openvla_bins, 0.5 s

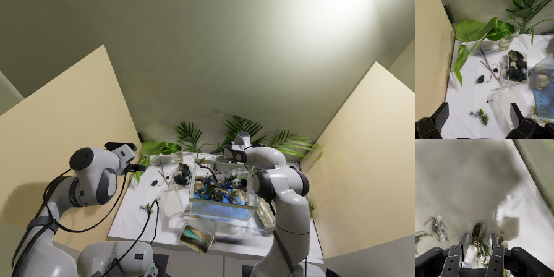R 193 216 1307, -9 70 71, 59 -54 60, 36. L -358 149 830, 2 26 97, 100 5 -4, 88. Camera 1109, 3 -68 -73

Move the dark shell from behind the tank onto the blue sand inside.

129 129 128 128 130 126 95 128 128 128 128 128 128 255
